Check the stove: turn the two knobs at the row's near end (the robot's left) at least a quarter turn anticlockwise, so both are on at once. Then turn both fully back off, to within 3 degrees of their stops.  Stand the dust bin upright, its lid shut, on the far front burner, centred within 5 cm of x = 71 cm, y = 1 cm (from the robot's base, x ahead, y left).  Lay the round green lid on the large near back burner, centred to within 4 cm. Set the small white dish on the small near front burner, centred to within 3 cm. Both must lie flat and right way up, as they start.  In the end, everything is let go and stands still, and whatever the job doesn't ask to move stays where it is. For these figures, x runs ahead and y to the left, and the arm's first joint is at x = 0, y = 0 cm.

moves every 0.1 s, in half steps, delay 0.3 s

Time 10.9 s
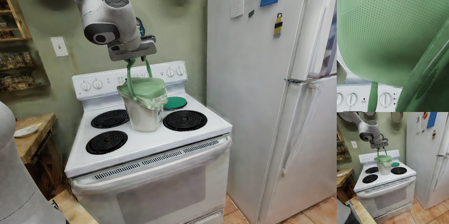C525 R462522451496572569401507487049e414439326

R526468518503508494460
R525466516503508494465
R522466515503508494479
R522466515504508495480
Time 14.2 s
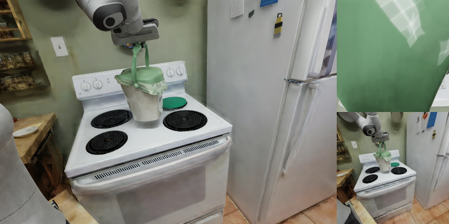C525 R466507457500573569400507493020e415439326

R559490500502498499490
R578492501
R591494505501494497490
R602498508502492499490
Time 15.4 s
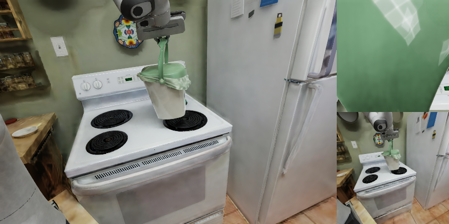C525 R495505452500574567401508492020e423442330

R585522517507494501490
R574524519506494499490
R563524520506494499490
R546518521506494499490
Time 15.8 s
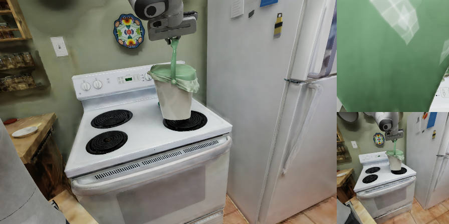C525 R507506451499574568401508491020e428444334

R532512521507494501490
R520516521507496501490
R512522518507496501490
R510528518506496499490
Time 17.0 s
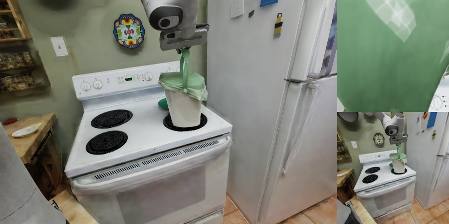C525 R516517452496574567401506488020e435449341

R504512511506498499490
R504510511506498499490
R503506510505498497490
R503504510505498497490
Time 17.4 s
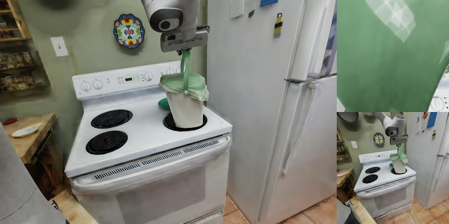C525 R516519452497574567401507488019e435449341

R503502510507498496490
R503502510507498496490
R503502510506500499490
R503502510506500499490
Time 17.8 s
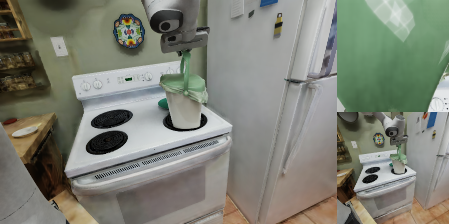C525 R516520452497574567401506488019e435449342

R503502510506500499490
R483506507506500485490
R464510506506500474490
R443514504505498463490
R423514501503498460490
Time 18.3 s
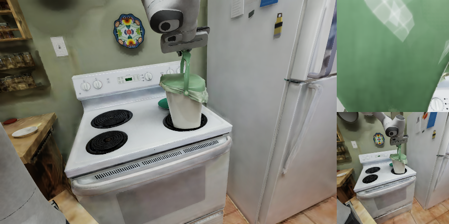C525 R516520452497574567401507488019e435449342

R413520495502498458490
R412524489500498459490
R429506479500498470528
R447486474498498483528
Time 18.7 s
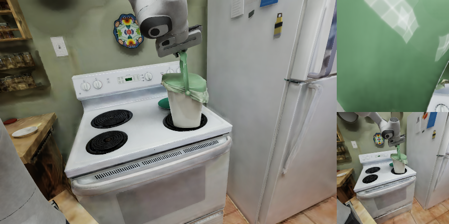C525 R512520455510572569404525488019e432448341

R462464468499498494526
R474454464498498496505
R474458462
R471466463494500501500
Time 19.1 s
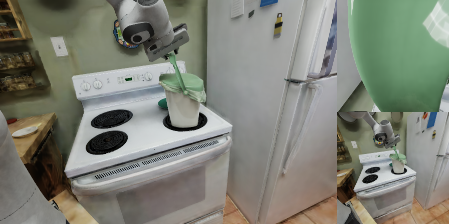C525 R502519456520569570408538488044e426446339

R472488470494500501500
R478508476493500504500
R483524482492500502500
R490532485492500502500
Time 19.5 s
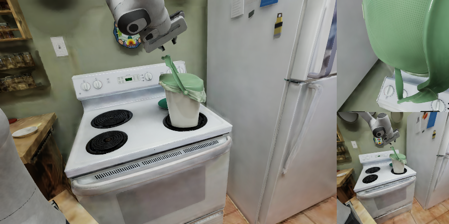C525 R500508453522567571409541489045e423443334

R491532487492500502500
R492530489494500501500
R492528489494500501500
R492526489494500501500
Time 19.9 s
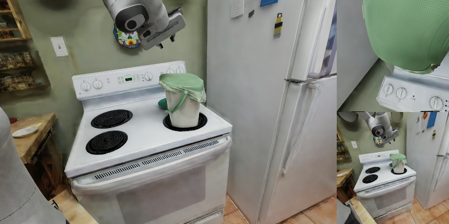C525 R499507452521568571409540489045e421442331

R492526489494500501500
R492526489494500501500
R492526489494500501500
R492526489494500501500
R492524490
R494516494
R496506497
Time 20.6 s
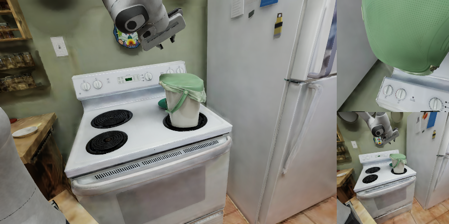C525 R499508451521568570409540489045e421442331

hold
hold
hold
R498500501e500500500
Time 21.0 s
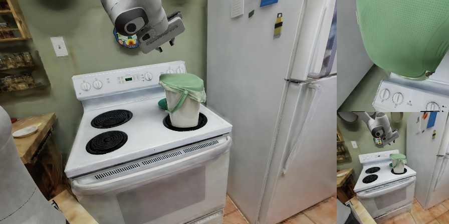C525 R498510450521570569409539488045e421442331

R491506505501498502500e499500503
R477514512503496505500e499502507
R462526523503492510500e498504513
R445536532505490513500e497506520
R432546542507486517500e497510529
R421556552508484519500e498512538
R412564560508482519500e497516545
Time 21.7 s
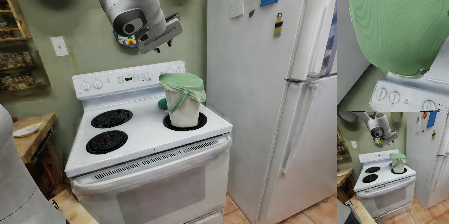C525 R494512452518570569408536487045e421442332

R400570566511482519500e497518552
R388572570513482520500e495522557
R379572575514482522500e492524561
R370568578517482523500e489526563
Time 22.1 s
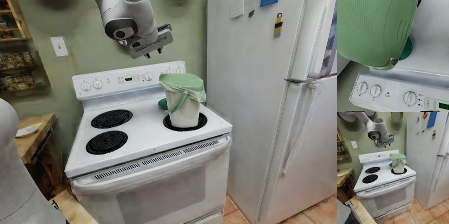C525 R480519457505569572406527481045e419442334

R364564581519482522500e485528565
R360562581520484521500e482530567
R357560580522486520500e478532569
R355558577524488519500e476534568
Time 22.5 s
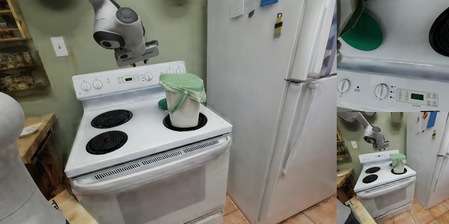C525 R459529464490565575405516474045e417444339

R356554574525490516500e470534566
R359550571525492516500e468536563
R365546565524496514500e466536562
R372542561523498513500e465536558
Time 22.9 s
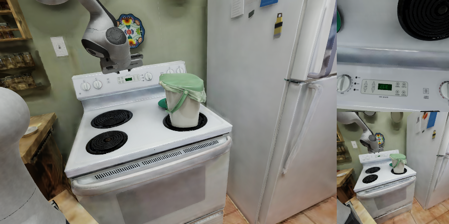C525 R435537471477557579406506468045e413446345

R380540556523502508500e464536554
R390536553522504506500e464536551
R402534549519506506500e466534546
R413530545518506504500e467532543
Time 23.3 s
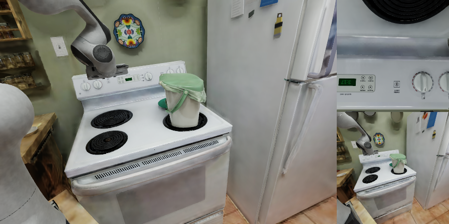C525 R412543476469546583407500465045e408449351

R427528542517506502500e471532539
R441524539514508501500e474528535
R458520536512508498500e481526531
R475516534510508497500e486522528
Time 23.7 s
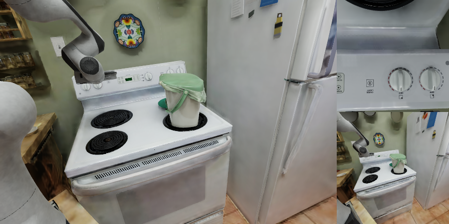C525 R396547479467539586406498465045e403452354

R490512533508506498500e491520525
R498508530508506498500
R503508530507506496500
R502508529507506496500
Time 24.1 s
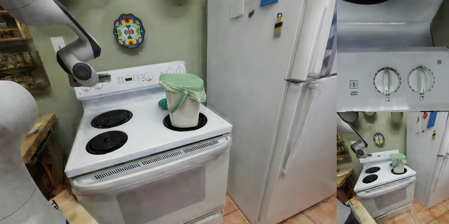C525 R389549480467536587406497466045e400453356

R501510527507506496500
R499510528505504497500
R499510528505504497500
R499510528505504497500
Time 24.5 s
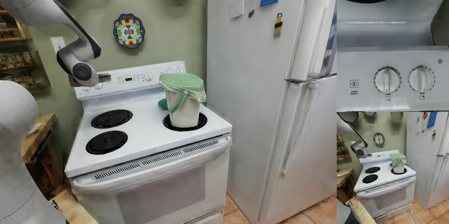C525 R389549481468536588406498466045e400453356

R499510528505504497500
R499510528505504497500
R499510528505504497500
R500510525505504497500
R501510518
R501506511
R502500504
R501496502
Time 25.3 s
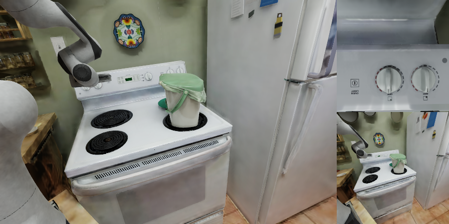C525 R389550483469534589406499467045e399455358

R503494501
R502496499
R502496499
R502496499
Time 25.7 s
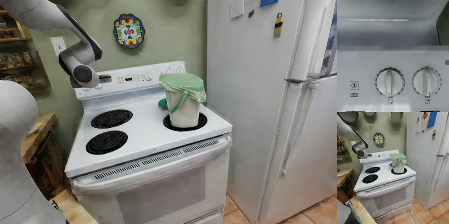C525 R388551484469534589406499467045e399456359

R502496499
R502496499
R502496499
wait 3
R499500510e498504505
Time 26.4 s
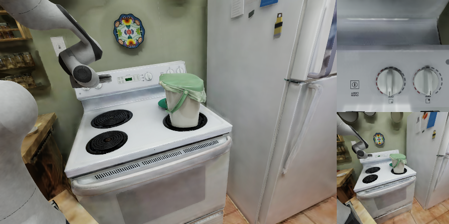C525 R389550484469534589405500468045e399456359

R493510538e494524526
R483522573e486550553
R473542606e478582580
R467560623e474604594
R464570618e474612594
R469564594495502503500e478596576
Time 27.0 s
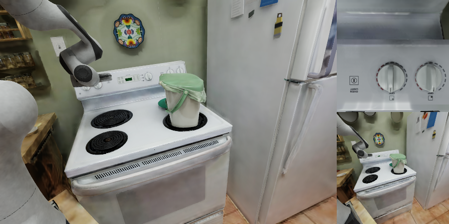C525 R388549489469532590405501468045e398458362

R479544562495502503500e484568550
R490524535495502503500
R495506516493502504500
R498496508494502506500
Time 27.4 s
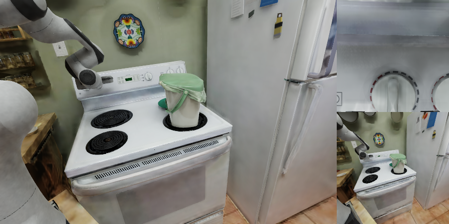C525 R384557503470532590406502467045e396470372

R497496504494502506500
R496498502496502505500
R496500500495500503500
R497502499495500503500
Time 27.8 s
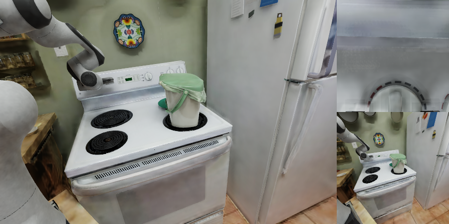C525 R383559506470532590405502468045e395474375

R497502499495500503500
R497502499495500503500
R497502499495500503500
R497502499495500503500
R496500500496500505500
R496500500
R496500500
hold
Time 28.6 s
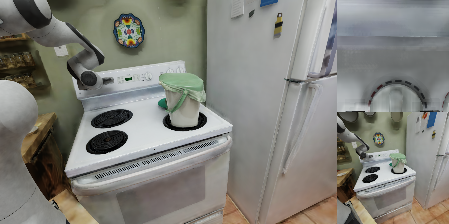C525 R383559506470533590405501468045e395474375

R498502501497498499495
R498502501497498499495
R498500501499498498495
R498502501499498498495
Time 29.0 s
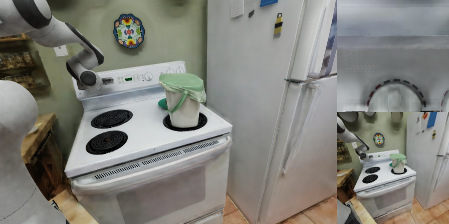C525 R383559506470533590405500469044e395474375

R498502501499498498495
R498502501499498498495
R498502501499498498495
R498502501499498498495
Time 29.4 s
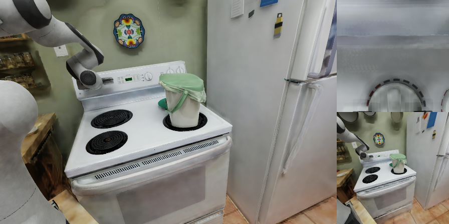C525 R383559506470533590405499469030e395474375

R498502501501498497495
hold
R500502500500498500495
hold
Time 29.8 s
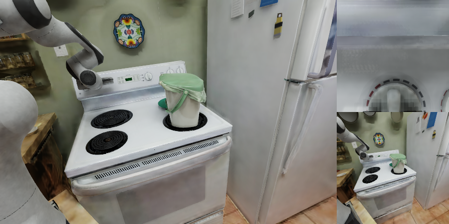C525 R383559506470534589405500469020e395474375

R501502502502498499496
hold
hold
hold
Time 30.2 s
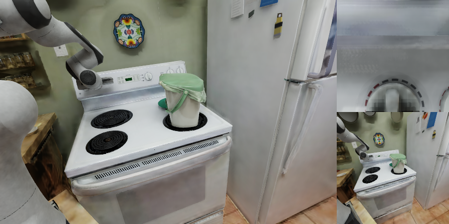C525 R383559506470534589405500468013e395474375

R501502502509490475500
R501502502517480452500
R501502502523474430500
R501502502528470421500
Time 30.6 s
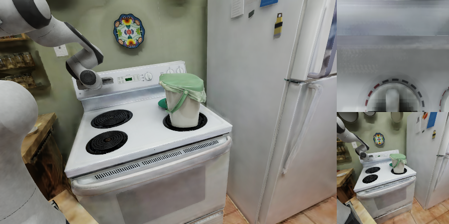C525 R383559506470534589405501468010e394474375

R501502502530468417495
R501502502530466417495
R501502502532466416495
R503502501533464418509
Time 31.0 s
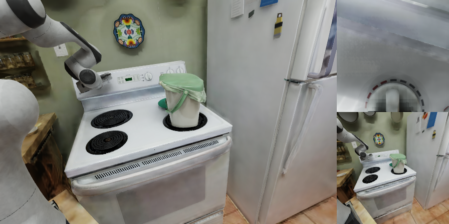C525 R382559506471535589415532459010e391474374

R503502501533464418500
R503502501531464419500
R504502503531464419500
R504502503530466417500
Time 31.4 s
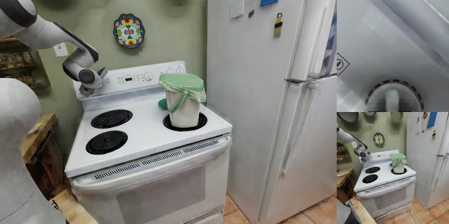C525 R382559506471536589443568454010e385475373

R504502503532464416500
R504502503532464416500
R504502503533464418500
R504502503533464418500
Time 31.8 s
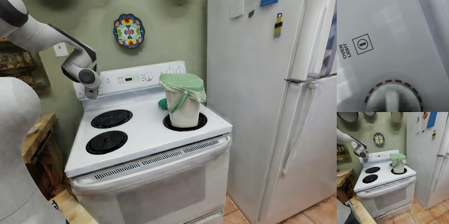C525 R382559506471536589483589458010e380476372

R504500503526474443500
R504500503516484466500
R505500504510492485524
R505500504508494493524
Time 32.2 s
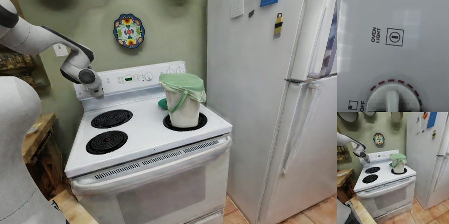C525 R382559506471536589526592471010e375479371

R506500503506496494515
R510502501506498494500
R512504500506498494500
R512504500505498497500
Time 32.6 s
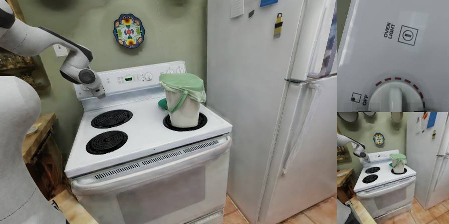C525 R381559506470536589535590475035e373479370

R518496483505498497500
R525490466505498497500
R519488451502502504510
R509484438499504510510
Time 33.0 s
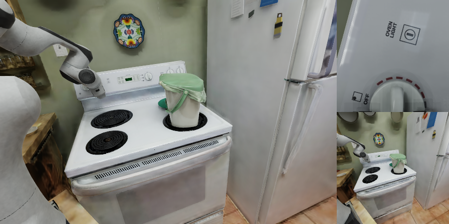C525 R381558506470536589536590476034e373479370

R484484438496508523507
R466484441494514535500
R456488449493516541500
R460492456492516539500
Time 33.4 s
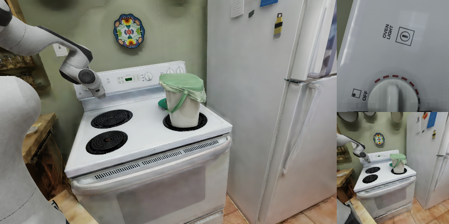C525 R381558503470536588535590475042e372478369

R470494462491516534500
R488494470495514523500
R496494472495512521500
R499494473497512520500
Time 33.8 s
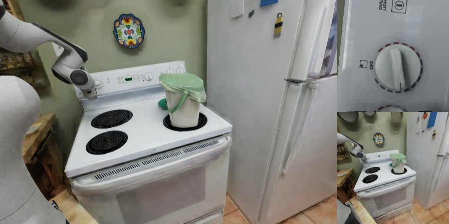C525 R373557499469535588520593470042e372474366

R497494474497512520500
R496496472497512520500
R495494473496510518500
R495494473496510518500
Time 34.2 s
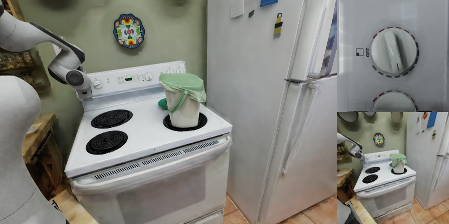C525 R370557497469535588511594467042e372473365

R500494475497510515500
R505492477491518534500
R511492478485524552500
R514492481481528565500e528472494
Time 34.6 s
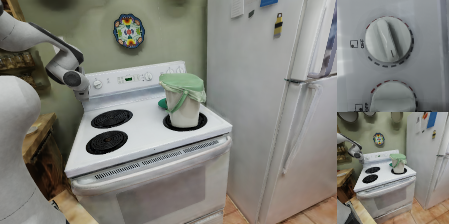C525 R367558497468535588504593464042e372472364

R518492483479532571500e535472497
R521490484479532573500
R518492483478532576500
R516490484478534576500
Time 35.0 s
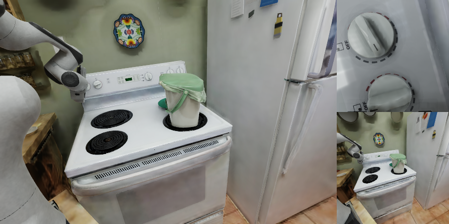C525 R366558496468535588481588457042e373472365

R516488484478534576500
R515488485477534574500
R513486486477532574500e532476496
R514488488479532573500e529478495
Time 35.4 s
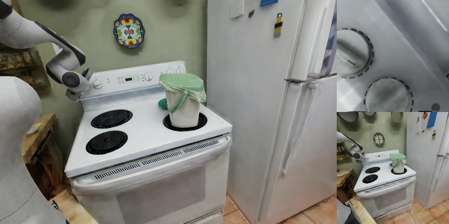C525 R366558495468535588445569453042e377470366

R512488489479532573500
R511490487479532573500
R511490487477534574500
R514488488484526554500
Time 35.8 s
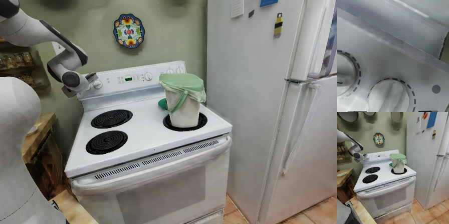C525 R367558495468535588419538455042e381469367

R513486491492518532500
R513486491497512515500
R510488490500508509500
R508490489501506506500
